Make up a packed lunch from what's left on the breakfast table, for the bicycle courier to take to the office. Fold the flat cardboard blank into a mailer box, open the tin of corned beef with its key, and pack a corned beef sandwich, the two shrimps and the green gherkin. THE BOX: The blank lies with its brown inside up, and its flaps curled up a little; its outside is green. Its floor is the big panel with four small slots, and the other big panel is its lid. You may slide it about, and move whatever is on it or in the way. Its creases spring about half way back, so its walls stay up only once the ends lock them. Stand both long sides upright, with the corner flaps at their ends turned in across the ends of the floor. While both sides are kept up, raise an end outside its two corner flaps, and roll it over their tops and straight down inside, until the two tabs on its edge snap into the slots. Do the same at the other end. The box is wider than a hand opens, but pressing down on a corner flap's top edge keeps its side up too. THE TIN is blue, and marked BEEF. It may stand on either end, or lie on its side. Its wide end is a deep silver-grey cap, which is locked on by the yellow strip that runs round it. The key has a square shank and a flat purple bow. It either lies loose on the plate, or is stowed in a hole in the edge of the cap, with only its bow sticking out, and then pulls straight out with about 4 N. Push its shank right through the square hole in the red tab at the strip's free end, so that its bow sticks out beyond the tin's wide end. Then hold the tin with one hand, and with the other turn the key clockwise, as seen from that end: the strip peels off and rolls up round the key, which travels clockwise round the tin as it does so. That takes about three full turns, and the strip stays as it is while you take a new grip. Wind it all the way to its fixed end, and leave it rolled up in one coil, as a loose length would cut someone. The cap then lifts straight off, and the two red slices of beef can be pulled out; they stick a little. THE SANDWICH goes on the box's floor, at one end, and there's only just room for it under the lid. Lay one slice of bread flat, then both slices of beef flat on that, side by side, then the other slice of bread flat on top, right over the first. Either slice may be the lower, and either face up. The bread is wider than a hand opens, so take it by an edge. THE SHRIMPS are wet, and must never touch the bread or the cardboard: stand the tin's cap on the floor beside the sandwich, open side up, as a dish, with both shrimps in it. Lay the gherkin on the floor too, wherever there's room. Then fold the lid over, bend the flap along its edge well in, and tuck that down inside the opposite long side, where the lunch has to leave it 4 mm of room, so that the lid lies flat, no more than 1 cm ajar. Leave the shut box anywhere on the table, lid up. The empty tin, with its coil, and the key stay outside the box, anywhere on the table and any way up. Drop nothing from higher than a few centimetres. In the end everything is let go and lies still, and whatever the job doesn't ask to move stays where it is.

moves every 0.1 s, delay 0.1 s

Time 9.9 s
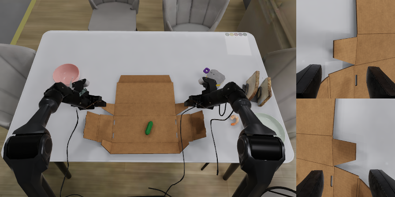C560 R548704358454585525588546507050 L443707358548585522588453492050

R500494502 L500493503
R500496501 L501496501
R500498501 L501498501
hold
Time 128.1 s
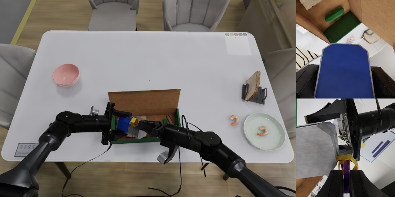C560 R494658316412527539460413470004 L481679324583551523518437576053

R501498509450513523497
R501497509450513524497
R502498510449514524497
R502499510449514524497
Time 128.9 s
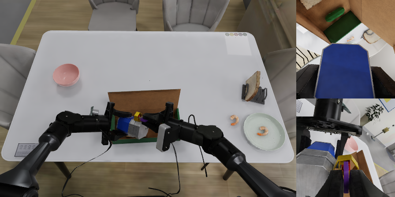C560 R496659320412525540514434574005 L481679324583551523517438576053

R502504506449514524497
R503504507449514525497
R503504507449514525497
R504504508449514525497
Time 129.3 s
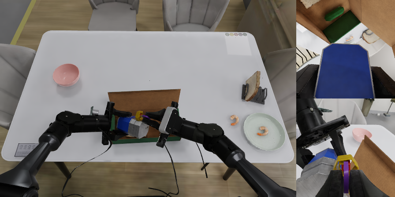C560 R497661322412525541539488591005 L481679325583550523516438577053

R505504508449514525497
R503503506465510517497
R502502504481505510497
R501500503493502504497
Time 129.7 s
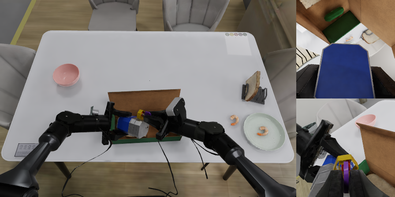C560 R498662324413526541549539578005 L481679325583550523516438577053

R501499502497501503497
R501499502498501502497
hold
hold
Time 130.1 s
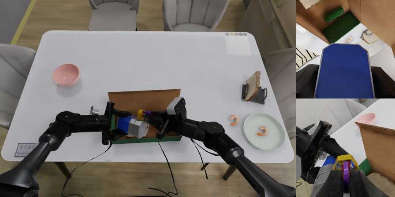C560 R498662324413526542549542576005 L481679325583550523516438577053

hold
hold
hold
R500499500500500500540
R500499500500500500540
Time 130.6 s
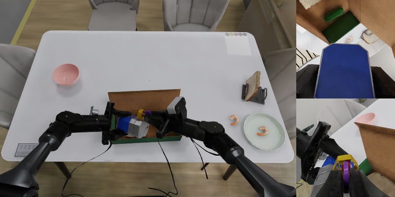C560 R498662324413525542549544576010 L481679325583550524516438576053

R499499500500499500529
R499499499500499500509 L501500498
L501500498
R498499499 L501500498
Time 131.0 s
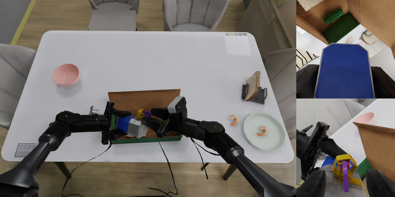C560 R499662325413525542549545574044 L480679325583551524516437576053

R498499499 L501500498
R499499499521494491500 L501499498
R499499499541488481500
R499499499555484474500
R499499499559483473500
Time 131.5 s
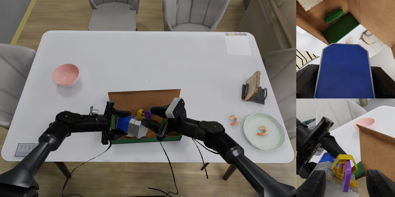C560 R499663325412525541546519587044 L480679325583551524516437576053

R499499499561483472500
R499498499561483472500
R499499499561483472500
R499499499560483472500
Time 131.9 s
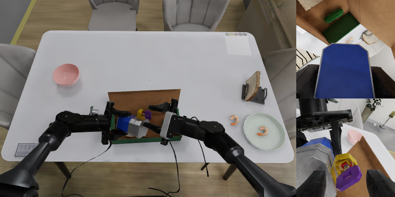C560 R499663325412525539521446582044 L480679325583551524516437576053

R499499499560483472500
R499499499560483472500
R499499499561483472500
R499499499561483472500
